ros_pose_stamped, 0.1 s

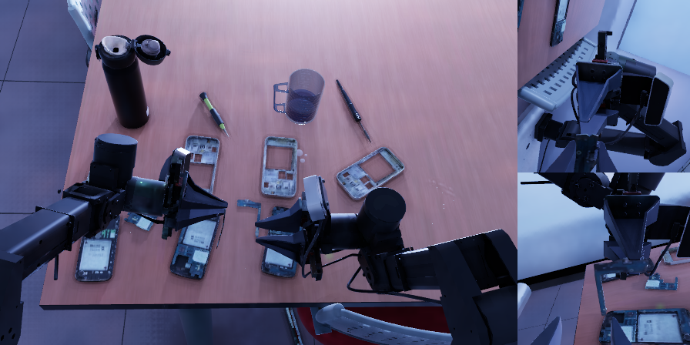R 322 -83 137, 8 100 -2, 95 -8 -29, 29. L 368 -11 143, -17 -98 -12, 25 -16 95, 14. Camera 1 4 868, 51 -10 -86, -10 -99 6
right_pose: {position: {x: 0.3220, y: -0.0826, z: 0.1374}, orientation: {x: -0.588, y: -0.402, z: -0.441, w: 0.545}}
right_gripper: {position: 0.0290}
left_pose: {position: {x: 0.3678, y: -0.0111, z: 0.1427}, orientation: {x: 0.748, y: 0.042, z: -0.148, w: 0.645}}
left_gripper: {position: 0.0140}

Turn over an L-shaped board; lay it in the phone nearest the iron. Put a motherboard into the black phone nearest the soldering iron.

right_pose: {position: {x: 0.3237, y: -0.0751, z: 0.1414}, orientation: {x: -0.578, y: -0.410, z: -0.448, w: 0.545}}
right_gripper: {position: 0.0278}
left_pose: {position: {x: 0.3676, y: -0.0133, z: 0.1540}, orientation: {x: 0.736, y: 0.041, z: -0.147, w: 0.659}}
left_gripper: {position: 0.0087}
